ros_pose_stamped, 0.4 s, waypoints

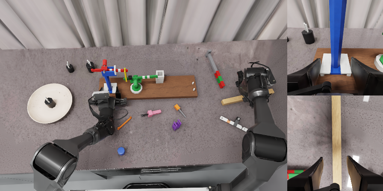R 394 -440 64, 17 -30 -94, -97 -20 -11, 46. L 443 152 38, 94 1 -34, 1 -100 0, 60. Camera 2 9 852, 45 -1 -89, -3 -100 0
right_pose: {position: {x: 0.3944, y: -0.4398, z: 0.0645}, orientation: {x: 0.757, y: -0.629, z: 0.166, w: 0.064}}
right_gripper: {position: 0.0457}
left_pose: {position: {x: 0.4428, y: 0.1516, z: 0.0380}, orientation: {x: -0.820, y: -0.003, z: -0.573, w: 0.001}}
left_gripper: {position: 0.0599}

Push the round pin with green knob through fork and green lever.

right_pose: {position: {x: 0.3944, y: -0.4399, z: 0.0645}, orientation: {x: 0.757, y: -0.629, z: 0.166, w: 0.064}}
left_pose: {position: {x: 0.4344, y: 0.1515, z: 0.0351}, orientation: {x: -0.821, y: -0.011, z: -0.571, w: 0.002}}
left_gripper: {position: 0.0193}
